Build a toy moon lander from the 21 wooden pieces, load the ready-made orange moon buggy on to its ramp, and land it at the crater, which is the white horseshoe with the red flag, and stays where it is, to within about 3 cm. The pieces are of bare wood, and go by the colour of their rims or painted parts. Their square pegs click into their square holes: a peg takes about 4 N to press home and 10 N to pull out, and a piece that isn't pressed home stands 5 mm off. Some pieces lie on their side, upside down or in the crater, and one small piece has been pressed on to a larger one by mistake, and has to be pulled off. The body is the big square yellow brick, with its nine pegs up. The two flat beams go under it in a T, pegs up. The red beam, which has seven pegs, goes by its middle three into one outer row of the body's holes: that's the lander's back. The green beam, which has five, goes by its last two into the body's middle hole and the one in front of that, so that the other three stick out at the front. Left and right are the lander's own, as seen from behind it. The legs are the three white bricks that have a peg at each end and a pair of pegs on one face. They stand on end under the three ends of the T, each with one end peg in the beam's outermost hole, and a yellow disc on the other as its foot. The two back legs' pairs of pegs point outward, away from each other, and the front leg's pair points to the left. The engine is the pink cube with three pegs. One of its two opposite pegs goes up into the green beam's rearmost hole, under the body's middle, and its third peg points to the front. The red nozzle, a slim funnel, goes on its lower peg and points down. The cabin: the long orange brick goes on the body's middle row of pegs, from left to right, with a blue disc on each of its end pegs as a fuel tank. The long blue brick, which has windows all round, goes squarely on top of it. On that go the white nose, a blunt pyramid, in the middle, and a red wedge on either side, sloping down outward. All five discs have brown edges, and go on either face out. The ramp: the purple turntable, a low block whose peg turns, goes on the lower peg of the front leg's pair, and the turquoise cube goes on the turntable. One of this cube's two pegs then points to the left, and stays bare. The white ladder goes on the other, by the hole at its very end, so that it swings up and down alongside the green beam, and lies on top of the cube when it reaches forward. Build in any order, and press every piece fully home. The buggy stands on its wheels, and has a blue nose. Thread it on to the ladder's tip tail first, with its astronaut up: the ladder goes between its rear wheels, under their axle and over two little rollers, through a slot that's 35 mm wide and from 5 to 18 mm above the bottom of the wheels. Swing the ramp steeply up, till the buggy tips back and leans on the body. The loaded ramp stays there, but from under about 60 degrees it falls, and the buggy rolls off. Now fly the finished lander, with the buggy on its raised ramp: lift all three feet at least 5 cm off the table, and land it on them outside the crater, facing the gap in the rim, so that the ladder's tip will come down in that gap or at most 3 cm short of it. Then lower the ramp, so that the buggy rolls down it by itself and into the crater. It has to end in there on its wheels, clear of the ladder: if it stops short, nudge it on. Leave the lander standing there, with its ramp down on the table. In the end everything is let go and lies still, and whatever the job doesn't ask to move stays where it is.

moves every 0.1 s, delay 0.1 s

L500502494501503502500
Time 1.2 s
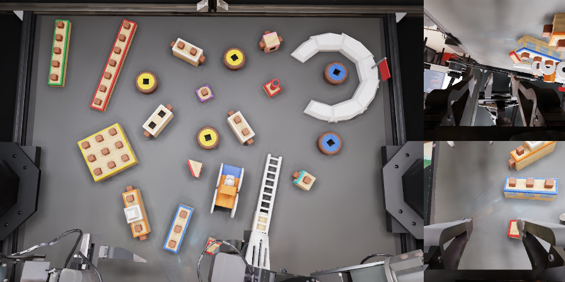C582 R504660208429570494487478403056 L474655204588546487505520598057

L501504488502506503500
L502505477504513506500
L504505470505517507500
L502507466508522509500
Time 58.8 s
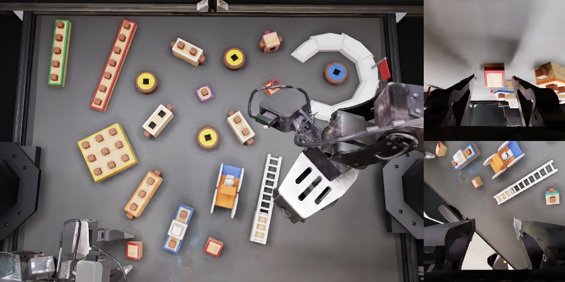C582 R534622242475592470430461440049 L464675212571570501500499600055

L505505501
L504504500
L504503499
L502501500
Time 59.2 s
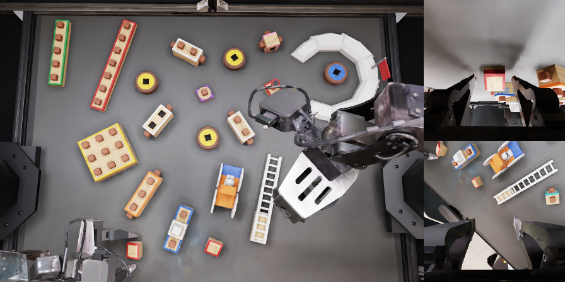C582 R534622242475592470430461440049 L465676212571571501500499600055

hold
hold
hold
L501499500500500500460
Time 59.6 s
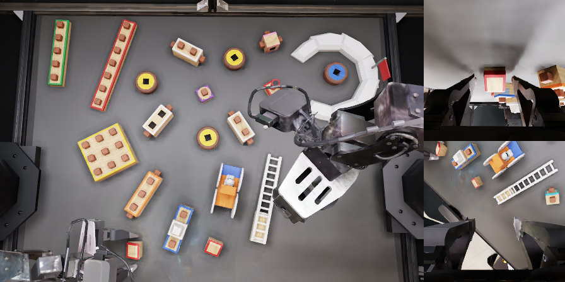C582 R534622242475592470430461440049 L466676212571570501500499600049

L501499500500500500460
L500499500500499500460
L500500500500500500470
L500500500500500500470
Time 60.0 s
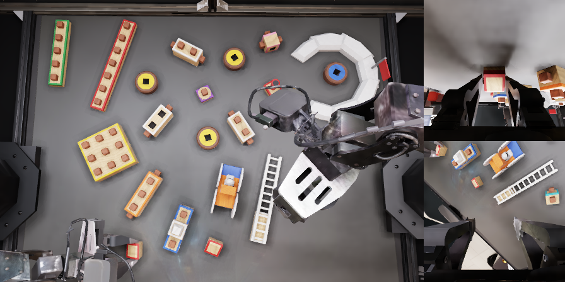C582 R534622242475592470430461440049 L466676213571571501499499600031

L500499499500501500470
L500496500
L501492500500500500490
L502484501500499499490
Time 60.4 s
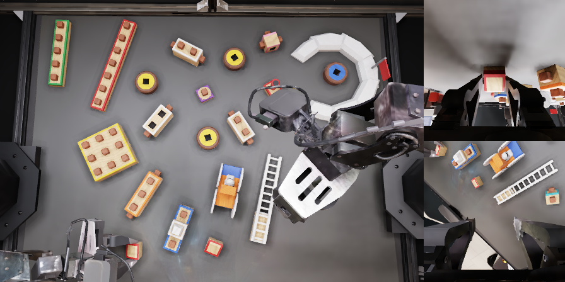C582 R534622242475592470430461440049 L465676213571571501500498600031

L503478502500498499490
L516465502498491496490
L527455503497484494490
L536452507496475492490
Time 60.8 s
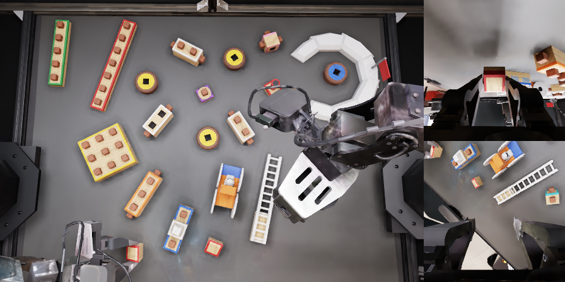C582 R534622242475592470430461440049 L470665213573568507493497600031

L540454511495469492490
L536462513496466494490
L530471514496466497490
L522481511496466500490
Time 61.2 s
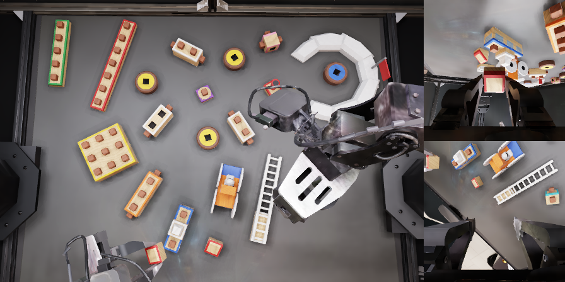C582 R534622242475592470430461440049 L482651217570563533455504589031

L516488509496466502490
L509497506497467504490
L505503504497468505490
L501509499497471505490
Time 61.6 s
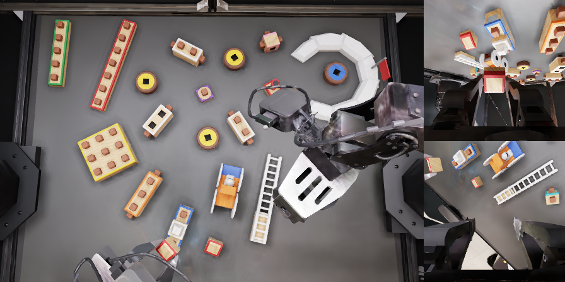C582 R534622242475592470430461440049 L486650220550567555423504564031

L499512498498474505490
L497515496499479504490
L496518496499482504490
L498520497499487502490
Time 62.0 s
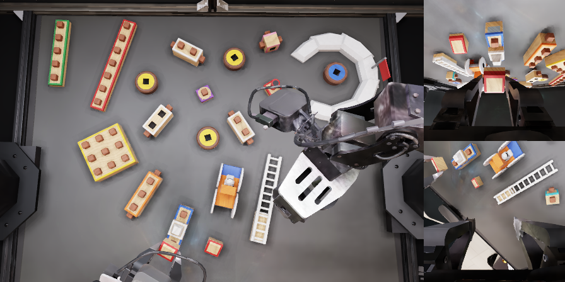C582 R534622242475592470430461440049 L484655218528570565409499541031

L500520498499492501490
L501516500500496500490
L502513500
L503509500
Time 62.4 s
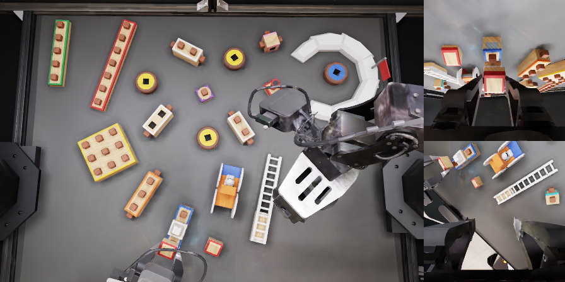C582 R534622242475592470430461440049 L484663217522571567406497534031

L503506500
L502502501
L502500501
L502499502
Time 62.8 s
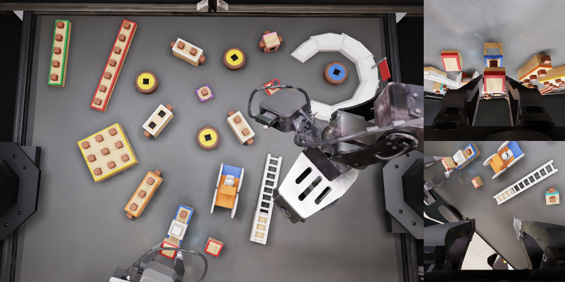C582 R534622242475592470430461440049 L484664217522571567406498534031

L501499502
L501499502
L501499502
L501499502
L500499502
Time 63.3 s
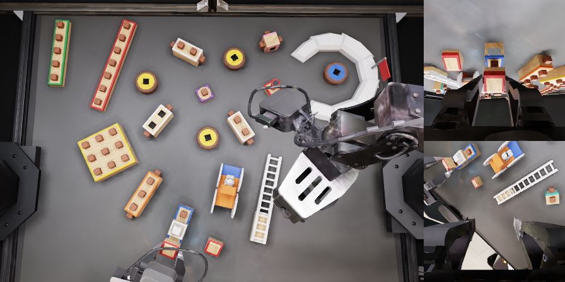C582 R534622242475592470430461440049 L484664217523571567406498534031

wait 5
L500501501
L501504501500502500490
L501504501
L501502501
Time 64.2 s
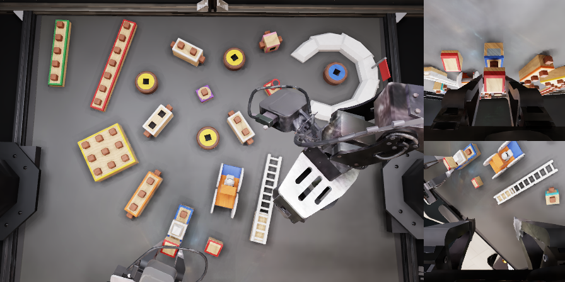C582 R534622242475592470430461440049 L484665218524571567406498535031

hold
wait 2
L501500500499499500490
L501500502
L502499500
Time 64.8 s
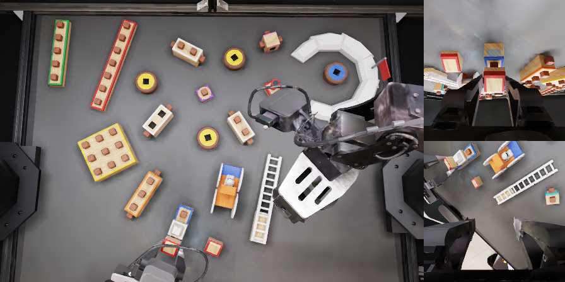C582 R534622242475592470430461440049 L485665218523571567406498535031

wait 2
L501501499
L501503500
L500504500500500501490
L499506500
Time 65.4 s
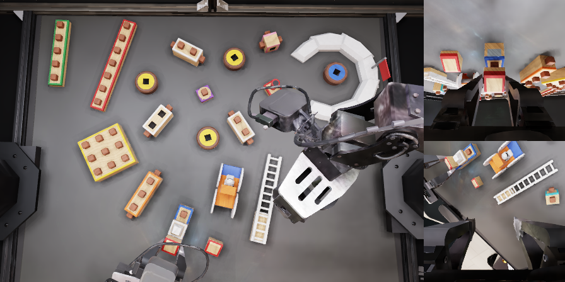C582 R534622242475592470430461440049 L485665218523571566406499535030

L498508501502500502490
L498508501
L499505500
L499503500
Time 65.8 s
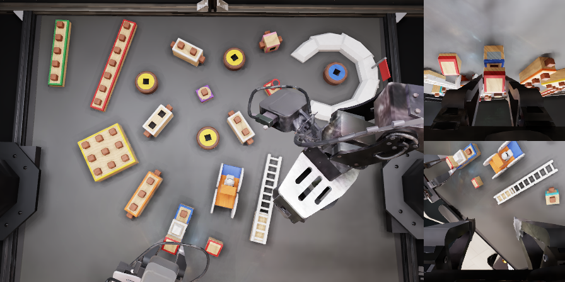C582 R534622242475592470430461440049 L484667219523571567406497534030

L500502500
L500502500
L499503500
hold
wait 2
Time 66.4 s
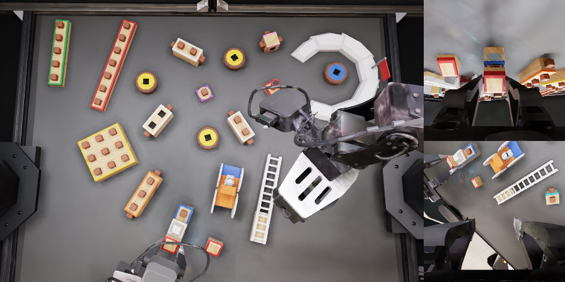C582 R534622242475592470430461440049 L484667219522571567406497534030

L499504499
L499507499499501500490
L498509498
L497511498498501501490
L497512498
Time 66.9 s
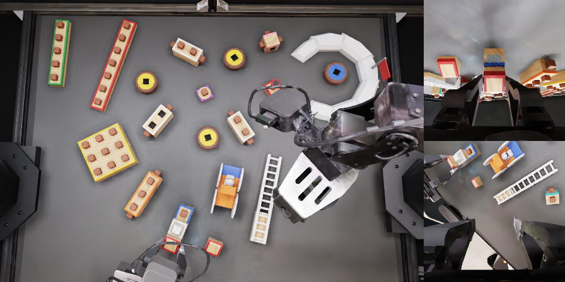C582 R534622242475592470430461440049 L485669219523571567406497535031

L496512498497501501490
L495512499497501501490
L496511499
L497510498
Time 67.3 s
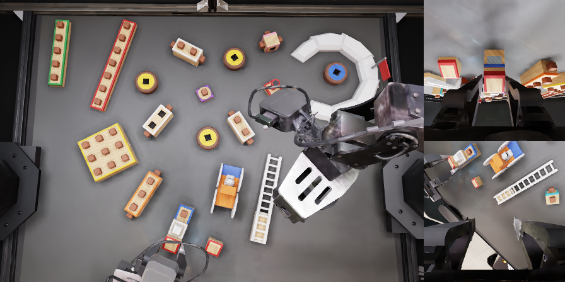C582 R534622242475592470430461440049 L485669219524571566406499535031

L497509498
L497510498
L497510498
L497509499
L497510500
L497510499
L497509498
L497510500
L496510498
L497510499
L497510499
L497510498
L497510498
L497510499
L499504499499500501490
L500499500500500500490
L501499500500500500514
L500499500500500500509
L500499499499500500507
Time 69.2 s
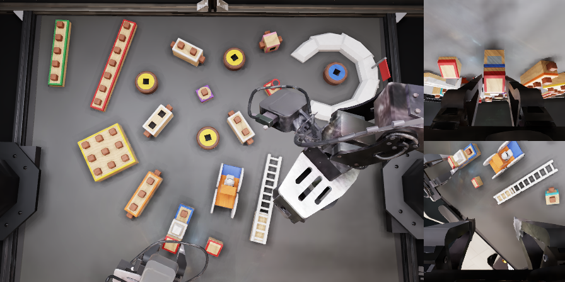C582 R534622242475592470430461440049 L485669219524571566406499535039

hold
hold
hold
R507498501503498501500 L499493494500500500511
R513495503505495502500 L498487491500500500511
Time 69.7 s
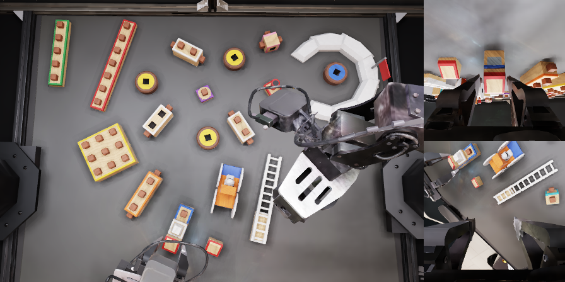C582 R534622243475592471431462439049 L484668219523571566406498534046

R524491506508490504500 L496477483497499502507
R532489507511486505500 L495469476494499505500
R530490507510488505500 L501471480488497509500
R525492505509490504500 L507477487483495512500
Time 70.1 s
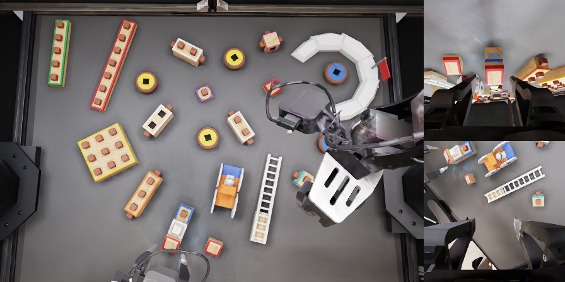C582 R542619246473593477441465427049 L483662213517576562406493534050

R515497503505494502500 L512485497483495511500
R508499501502497501500 L514490502484495508500
R504501499 L512494501487497505506
R503501499 L510496499490499504506
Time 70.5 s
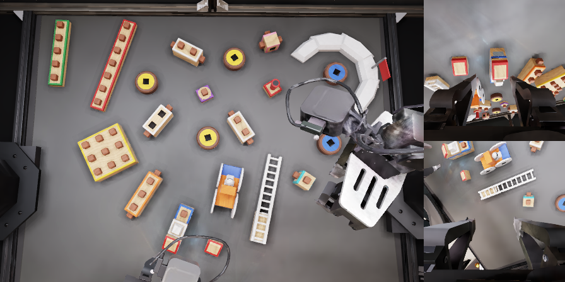C582 R546618247472594479446467423049 L487659212504588547405488530052

R502501500 L506497498494500502500
L504498499
L502499498
L502499499
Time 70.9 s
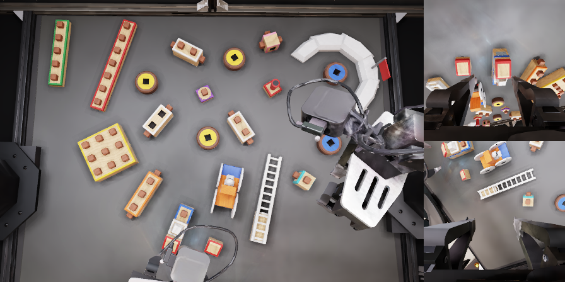C582 R546618246472594479446467423049 L488658212502590543406487530055

L502499499
L502500499
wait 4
L504500500497500501500
L508500501493500503500
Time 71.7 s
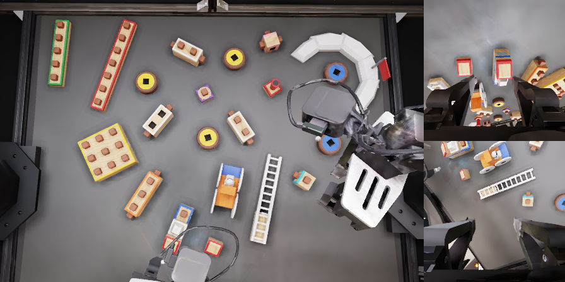C582 R546618246472594479446467422049 L489658212502591542406488531055

L515503503487499504500
L521504505482499505500
L531508506477499503500
L538511507473500501500
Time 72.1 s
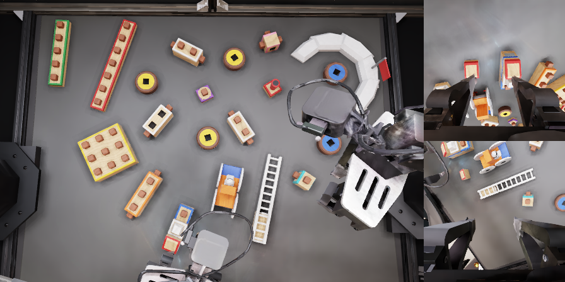C582 R546618246472594479446467422049 L496660213497597523407489534055

L533520506477499499500
L526527506483499498500
L514529500491499498500
L506528495496500499500
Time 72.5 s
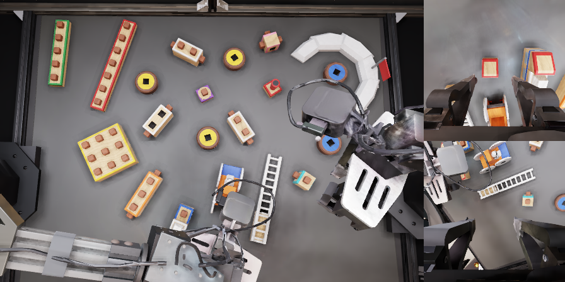C582 R546618246472594479446467422049 L506668216499600501406499534055

L499526495
L496524496
L496518497
L496513498
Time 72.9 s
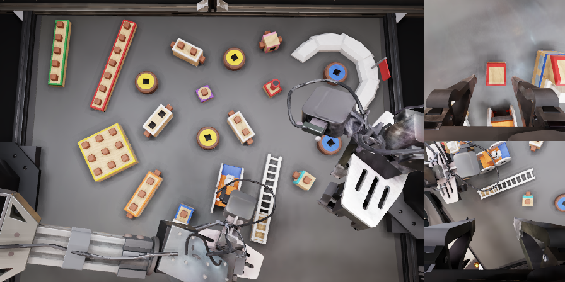C582 R546618246472594479446467422049 L507675216499600500406500534055

L495509497
L495505497
L496503497
L495504498
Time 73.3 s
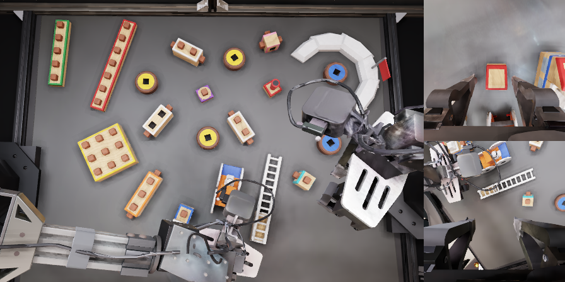C582 R546618246472594479446467422049 L506677216499600500406499534055

L495502498
L495502498
L497501497
L498499497
L499499498
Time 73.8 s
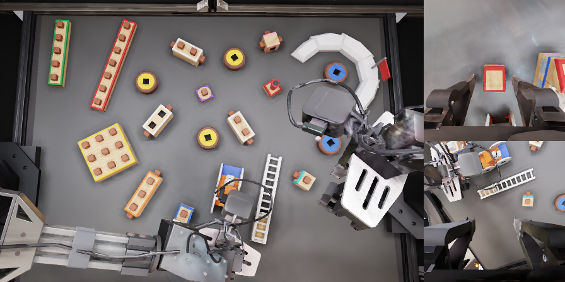C582 R546618246472594479446467422049 L506678216498600500406498534055

L500499498
L500499497
hold
hold
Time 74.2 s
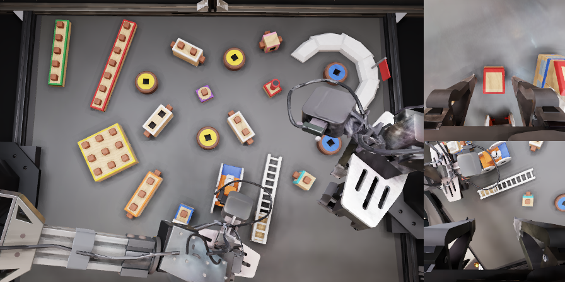C582 R546618246472594479446467422049 L505678215498600500406499535055

hold
hold
hold
L500498501
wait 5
L501499501500500499460
L501499501500500499460
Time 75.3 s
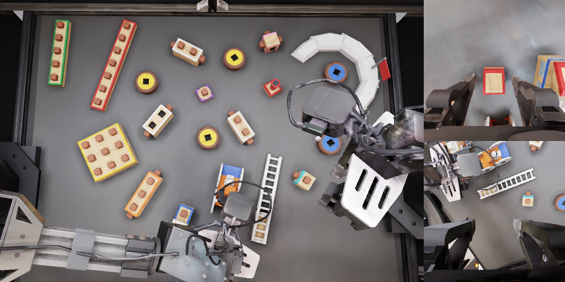C582 R546618246472594479446467422049 L505678215498600500406498535042

L501499501500500499460
L501498501500500500470
L500498501500500500470
L501499500500500500470
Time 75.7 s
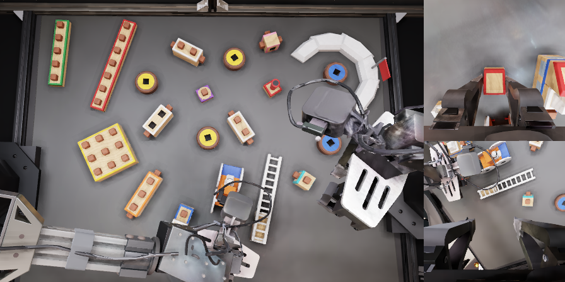C582 R546618246472594479446467422049 L505678215498600500406498535031

L501491500
L502484500
L500472501500506499490
L500463501500512499490
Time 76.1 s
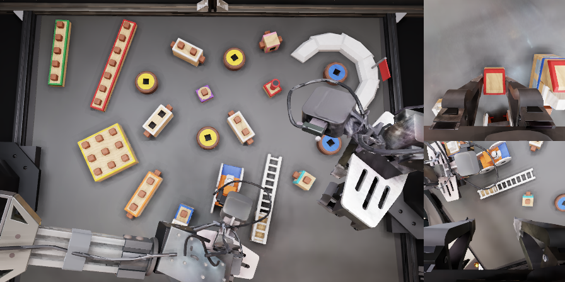C582 R546618246472594479446467422049 L504674215497600500407498537031

L498465503500522499490
L495472505500530499490
L494480506500534499490
L493483507500535499490
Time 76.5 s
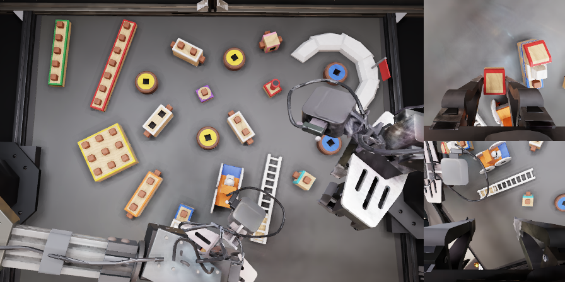C582 R546618246472594479446467422049 L503663216499600500426499567031

L492488509500534500490
L492489510500534501490
L491490511501534501490
L492489511501534501490
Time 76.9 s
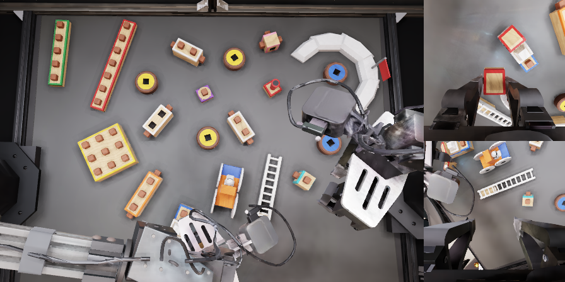C582 R546618246472594479446467422049 L500659219499600500463500593031

L492489510501534500490
L492490510500534500490
L493492511500534501490
L494493511500534501490
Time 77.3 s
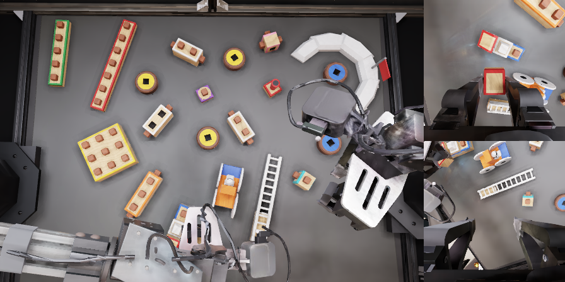C582 R546618246472594479446467422049 L497654222500600500508500600031

L493495510501534501490
L493497510501534501490
L493499510501535501490
L494501509500535501490
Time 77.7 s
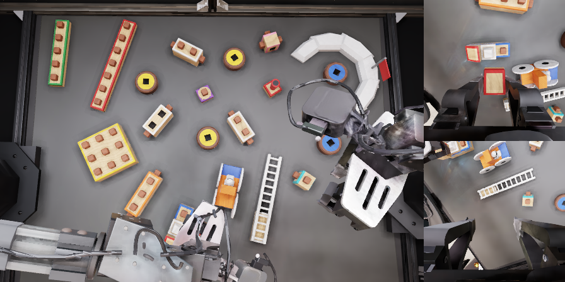C582 R546618246472594479446467422049 L495652225500600501552499585031

L494502509500534501490
L495504508500534501490
L495504508500534501490
L495505508500534501490
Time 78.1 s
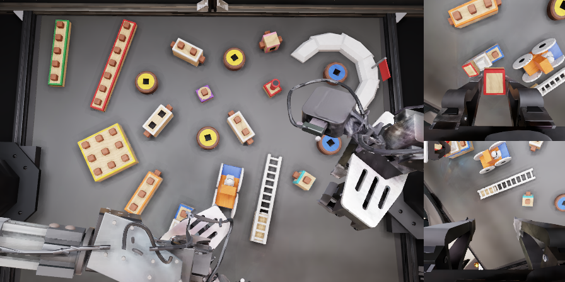C582 R546618246472594479446467422049 L493652228500600501587500549031

L496505507500534500490
L495506507500534501490
L495505506500533501490
L495506506500532501490
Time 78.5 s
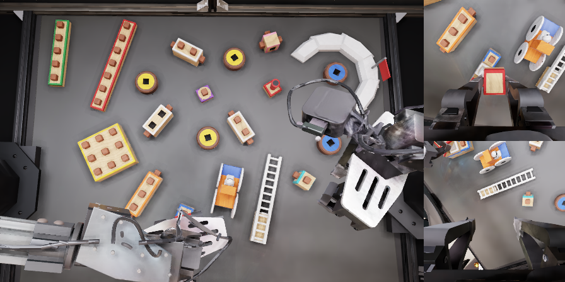C582 R546618246472594479446467422049 L492653229500600501599500511031

L496507505500528501490
L496508505500525501490
L496511504500521501490
L496513504500518501490
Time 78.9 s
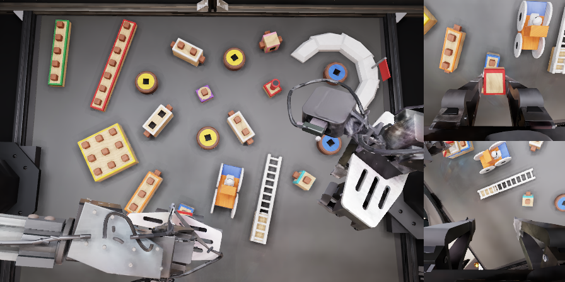C582 R546618246472594479446467422049 L491654230501600500597499476031

L497520503500513502490
L498525502500509502490
L498526502500504502490
L498526502
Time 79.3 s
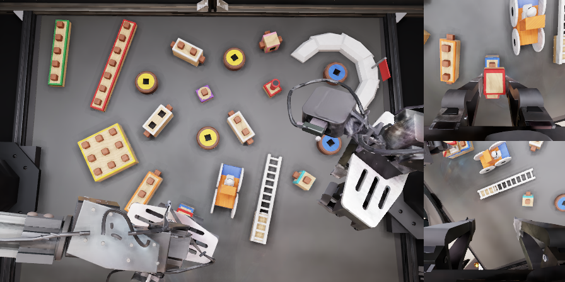C582 R546618246472594479446467422049 L491658230503600501593498463031

L497524502499500503490
L497521502500500503490
L498518502500499503490
L497515501500499504490
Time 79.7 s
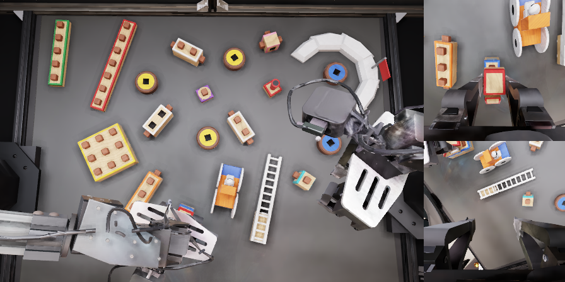C582 R546618246472594479446467422049 L491661231503600500593497463031

L496513501500500504490
L497512501500499504490
L497511501500499503490
L498511501500500503490
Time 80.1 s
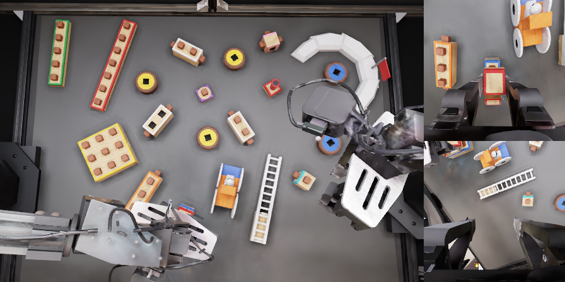C582 R546618246472594479446467422049 L491662231502600501593498463031

L498509501
L499505502
L499503500
hold
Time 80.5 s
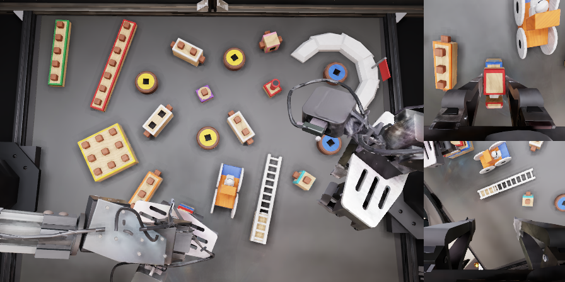C582 R546618246472594479446467422049 L490664231500600501593500463031

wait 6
L500503501
L500505502501499499490
L501505503
L501504502
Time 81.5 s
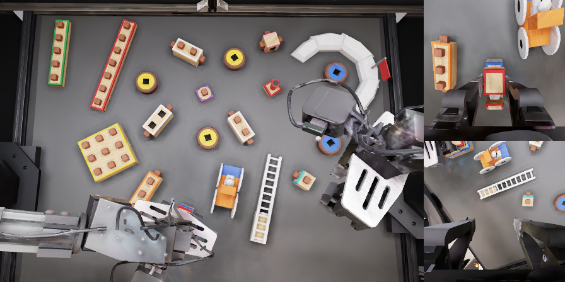C582 R546618246472594479446467422049 L490666231501600501593500463031

L501502502
hold
hold
hold
hold
